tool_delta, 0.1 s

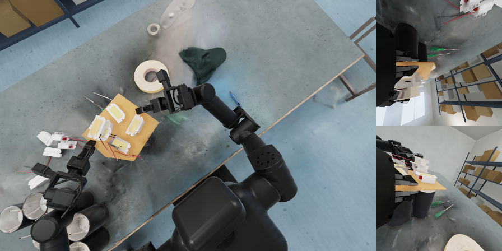R -214 720 222, -92 37 -14, 29 87 39, 16. L -408 720 74, 15 45 88, 31 -87 39, 12. Camera 928, -1 98 21, 100 1 0

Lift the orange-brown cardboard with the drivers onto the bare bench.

R479499453500501500485 L456522493500499501488
